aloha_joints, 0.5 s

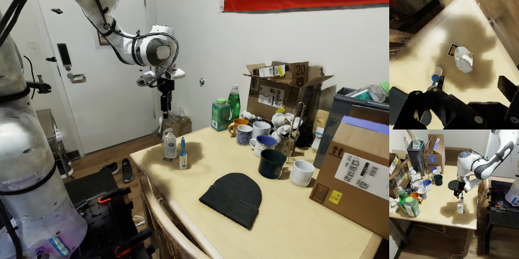R joints 7 2 19 -130 -1 133 62, 470 228 231, 0 1 -100, 59 81 1, 84. Camera 108 -485 579, 52 72 -47, 82 -58 2
[0.121, 0.036, 0.330, -2.275, -0.024, 2.318, 1.084, 0.99]

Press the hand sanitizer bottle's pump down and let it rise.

[0.113, -0.003, 0.338, -2.289, -0.002, 2.296, 1.069, 0.99]
